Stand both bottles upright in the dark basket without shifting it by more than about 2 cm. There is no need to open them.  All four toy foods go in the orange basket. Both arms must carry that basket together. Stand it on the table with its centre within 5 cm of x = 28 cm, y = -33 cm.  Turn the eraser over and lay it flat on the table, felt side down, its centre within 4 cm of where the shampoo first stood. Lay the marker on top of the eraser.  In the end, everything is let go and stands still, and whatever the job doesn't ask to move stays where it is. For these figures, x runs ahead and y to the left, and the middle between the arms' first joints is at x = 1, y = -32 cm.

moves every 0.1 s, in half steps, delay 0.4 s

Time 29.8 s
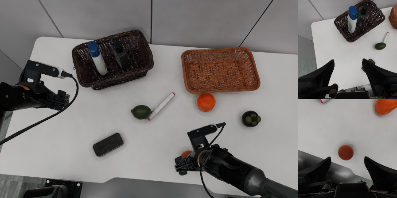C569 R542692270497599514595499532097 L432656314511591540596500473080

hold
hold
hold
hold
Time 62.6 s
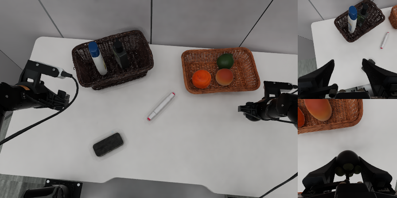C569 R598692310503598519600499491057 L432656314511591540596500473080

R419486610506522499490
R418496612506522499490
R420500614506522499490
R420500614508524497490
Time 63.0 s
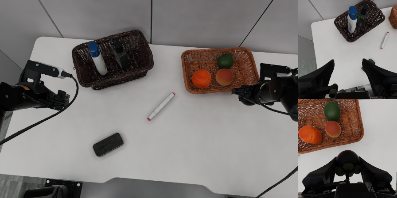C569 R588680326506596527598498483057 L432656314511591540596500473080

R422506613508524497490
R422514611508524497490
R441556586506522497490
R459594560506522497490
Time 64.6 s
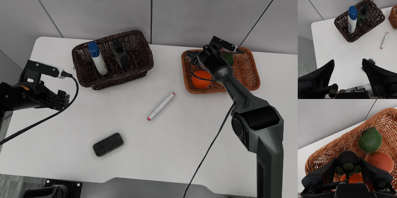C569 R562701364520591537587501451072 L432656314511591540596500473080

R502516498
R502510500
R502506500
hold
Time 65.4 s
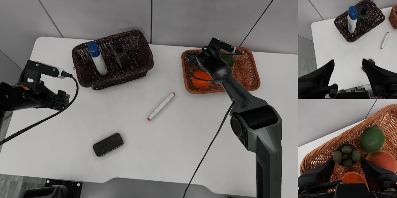C569 R562703364520591537588500452072 L432656314511591540596500473080

R498426474498494500500 L529540467479522516500
R496384460500488500500 L542564450468530523500
R516376432502480502500 L549580437460536530500
R534386409502474502500 L548588431457538534500
R551414391502472502505 L548588431457538536500
R562432384502472502505 L548586431457538536500
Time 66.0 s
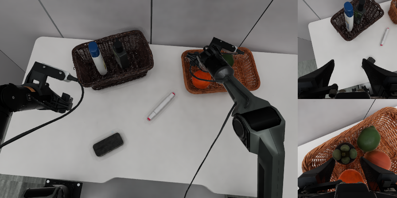C569 R563696361520591536589499454072 L437660311509594533593504463080

R568442380502472502505 L546584432457538536500
R566446380502470502500 L546582432457538536500
R566448380504470502500 L544580432459538536500
R566448380504470502500 L544580432459540536500
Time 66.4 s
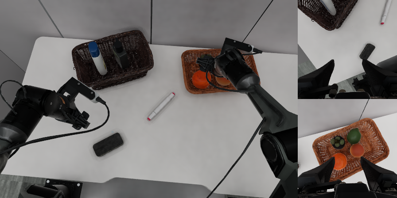C569 R570681343515591538595498468076 L446673300497599511580509441080

R565450378504470500500 L541572438463536533500
R565452376502470500500 L537564444465534531500
R556456387502472500505 L527542461476524524500
R551460393500474502505 L518528472483516518500
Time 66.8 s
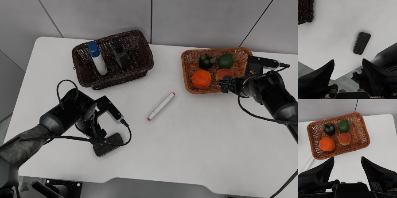C569 R582673322508592539599498484079 L455687290480598491563506422080

R531472423500480502500 L507512485491508511500
R517478446500484502500 L499506492495504509500
R503488472500490502500 L498500496497502506500
R499492486500494504500 L496500496497500506500
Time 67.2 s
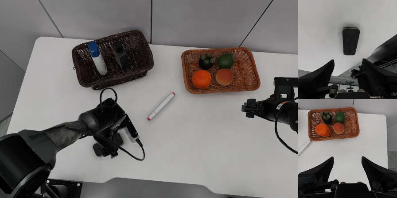C569 R594666303502591541600498499083 L461696283466592481549500413080

R493494495 L496500496
R494494497 L496500496
R494494497 L498500496
R494494497
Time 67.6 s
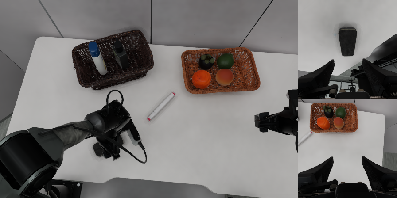C569 R597664297500591541600498506083 L461696282464591480548500412080

R494494499
R496496498
hold
hold
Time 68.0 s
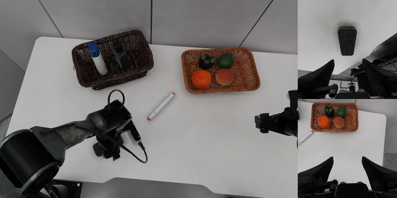C569 R597663296498591541600499506083 L461696281462590479548500412080

hold
hold
L496510500
L494522501502502500500
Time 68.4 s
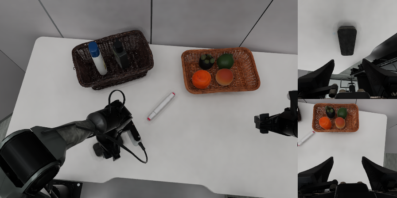C569 R596663296498591541600500506083 L461696281462590479548500412080

L490546501
L486566499
L486570495
L486564495
L490546497
L492532499
L494518499
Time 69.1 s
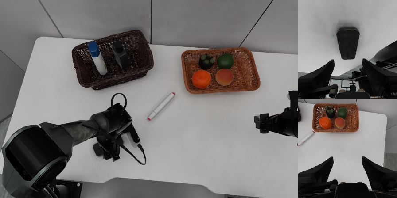C569 R596663296498591541600500506083 L460705281461590480547500412080

L494510499
L494506497
L494506497
L494506497
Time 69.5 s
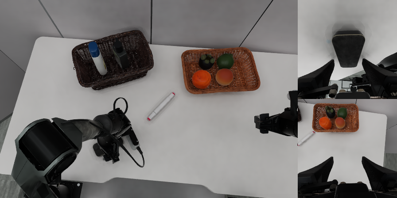C569 R596663296498591541600500506083 L459710281461590480546501411080

L496504498
hold
hold
hold
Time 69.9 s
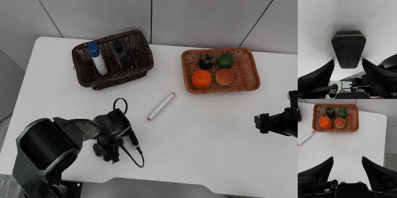C569 R596663296498591541600500506083 L458711281461590480547501412080

hold
L500500500500500500460
L500500500500500500460
L500500500500500500460
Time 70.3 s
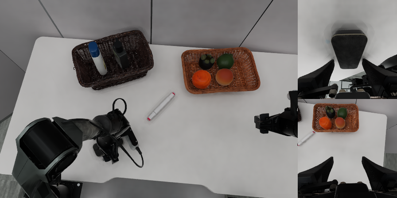C569 R596663296498591541600500506083 L458711281462590480547501412080

L500500500500500500460
L500500500500500500460
L500500500500500500460
R487498507501504506500 L500488500
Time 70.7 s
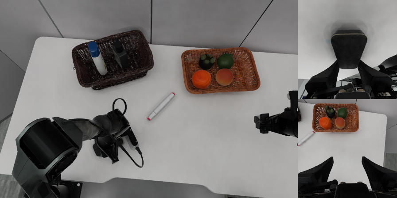C569 R596663296498591541600500506083 L458711281462590480547501412050

R473496514501506514500 L500476500
R446494529501516530500 L502444504503508488490
R423492541500522544500 L507412507508514477490
R406490547495526555500 L523394528517524462490
R398490545491528559500 L538388543522532452490
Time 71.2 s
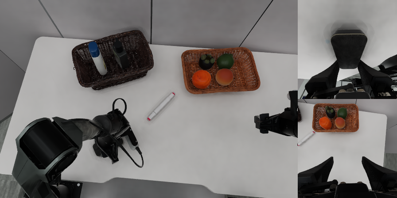C569 R595663297496591541600502505083 L458711281462590480547501412050

R393488544485530562500 L551392558523536446490
R391486540483530562500 L562396569525538442490
R391484536479528562500 L571400580529538439490
R391482534477526560500 L578400587531538439490
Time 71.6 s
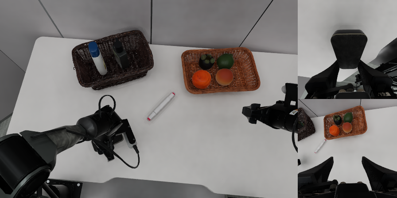C569 R582661303479588543596527492083 L460696285476597492537502407050

R392480530473526559500 L580402591533538439490
R392478528469526557500 L581400593533538437490
R392478524465524557500 L580398591533538437490
R393476522463522556500 L580396591533538437490
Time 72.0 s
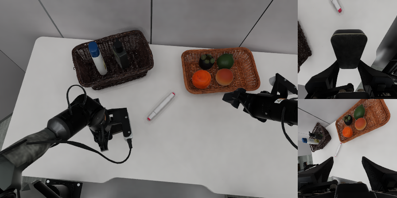C569 R565658309457581540579555473083 L469682296506600505519504402050

R395476517461522554500 L576406584531536443490
R395474513459520554500 L569414576527534447490
R396474509456518552500 L553432554521526460490
R396474507454518552500 L541446534513518471490
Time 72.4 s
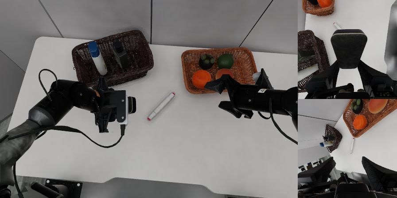C569 R548654313439571536554570452083 L480669311541590515502516401050

R398472505452516548500 L526464516508510481490
R400472503450514549500 L517474507505506490490
R402472501448512547500 L512480503503504492490
R403472499446512545500 L510482503501502494490
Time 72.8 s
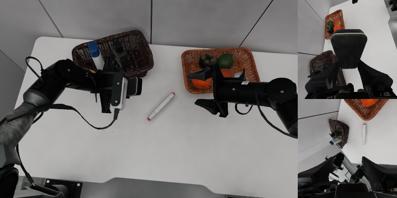C569 R531649315425559530527569432083 L488660321562577518493528404050

R413476498449510539500 L510480503501502494490
R421478495453508536500 L510480501501502494490
R441486495464504527500 L508484501
R455490496474502518500 L504490502
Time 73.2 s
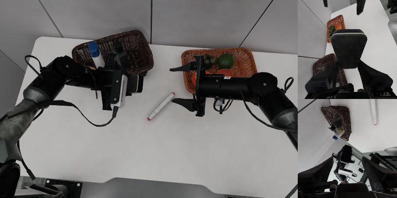C569 R516644316414545524504552415083 L489659322564575518492529405050

R474496498483498510500 L502494502
R484500497490498505500
R490504497494498503500
R490506497494498503500
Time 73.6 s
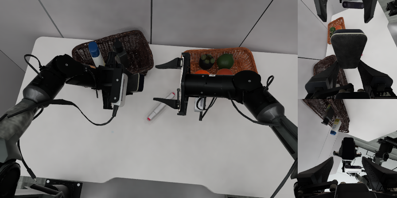C569 R506640316409535520492534406083 L490657322566573517492530405050

R490506497
R490506497
R494504497
R496502498
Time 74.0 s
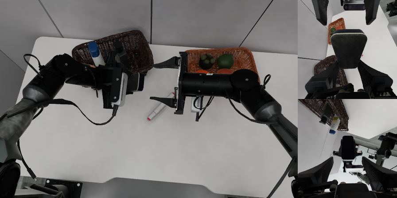C569 R506640316408534520491531405083 L490657322566573517492530405050

hold
hold
hold
hold
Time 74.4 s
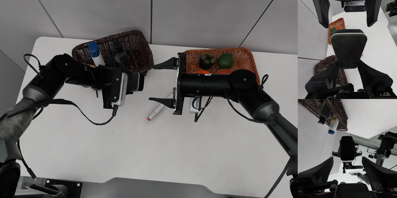C569 R505641315408534518492529405083 L490657322566573517492530405050

R490504505
R481508510502500500500
R461516514502500500490
R448522521502502500490
R452522520504504498491
R465516517
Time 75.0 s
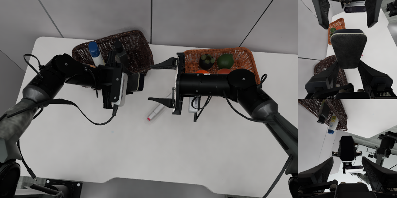C569 R503641316407534517493529405083 L490657322566573517492530405050

R483508512
R495502510
R501502508
R503502508
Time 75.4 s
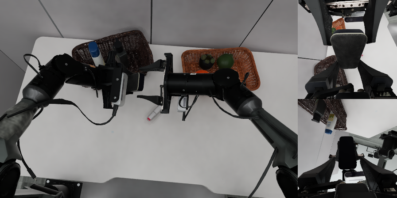C569 R495644317407534517493528404071 L490657322566573517492530405050

R503502508
R503502508
R503502506
R502502504
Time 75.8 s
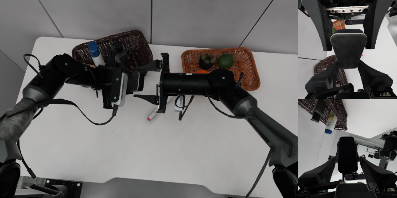C569 R494644318407534517493529405071 L490657322566573517492530405050

hold
hold
hold
R502500500498500500460
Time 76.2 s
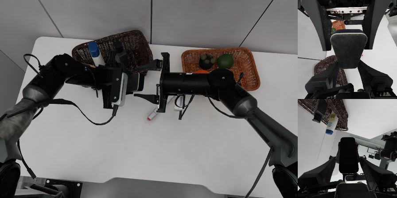C569 R494645319408534519492530405071 L490657322566573517492530405050

R502500500498500500460
R500500500498500500460
R500500500500500500460
R500500500500500500460
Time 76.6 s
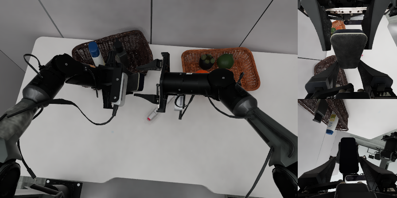C569 R494645319408534519492530405056 L490657322566573517492530405050

R502500500500500500460
R500500500 L500500498500500500528
L500500498500500500528
L500500498500500500523
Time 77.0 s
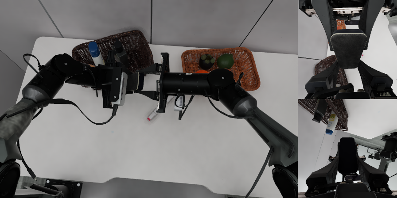C569 R494645318408534518492530405050 L490656323566573518492530405050

hold
hold
hold
hold
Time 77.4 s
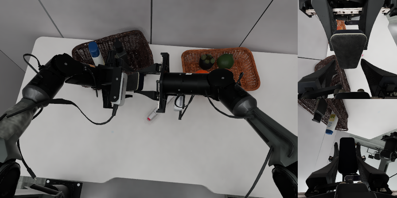C569 R494645318408534518492530405050 L490656323566573518492530405076

R510496499 L488488495
R522494498 L475476492
R543490492509494491490 L446464485494482503500
R561484481521486484490 L422456481486464505500
R529506469534478473490 L398466477482448506495
R489534465543472466490 L385482474478442506495
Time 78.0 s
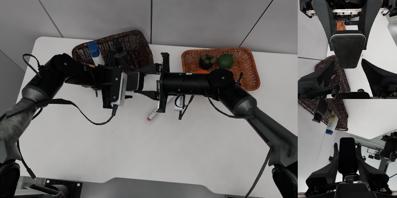C569 R495645319408534519492530405050 L489655322567573518492530405076

R453554468549468462490 L379500475476438506494
R438558475553468461490 L377508475476438506500
R433562488553470461490 L377514473478436506495
R433562494553470461490 L377516473478438504500
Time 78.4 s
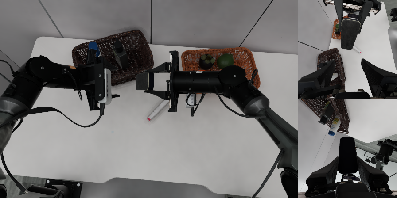C569 R500646317411543516504543410050 L475648319560575528515524404072

R431560496553472459490 L377516471478438504495
R432558498553472459490 L375516471478438506500
R432558498555472461490 L375516471478438506495
R432558498553472461490 L375516471478436506500
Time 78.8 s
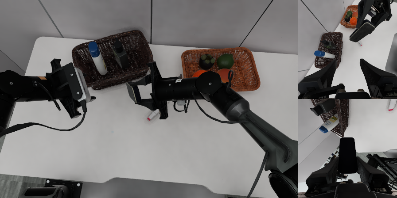C569 R489656312419556513531561427050 L455648315547580537547513413066

R432556498553472463490 L375516471478436506495
R430554498555472463490 L375514469478438506500
R430552500555472463490 L377512469478438506495
R430550500555472463490 L375508471478438506500
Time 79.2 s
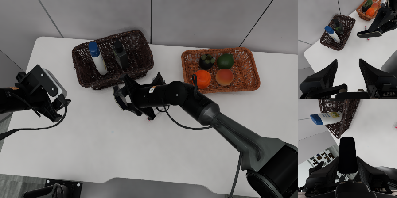C569 R478667311430569517556568453050 L435650311532585542575505434060

R432552498555470463490 L383508474480442506495
R434552498553470463490 L392510478482448504500
R434554498553470463490 L418510483486462503500
R436556498553470463490 L441506489490472503500
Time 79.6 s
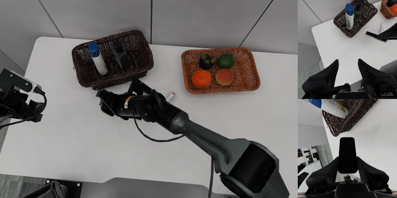C569 R467678310442577526576562483050 L416652305515591540593500463055

R444558497553470463490 L465504493492484503500
R449560496553470461490 L480502498496492502500
R460562500553470461490 L486502499
R466562501553470461490 L488502501
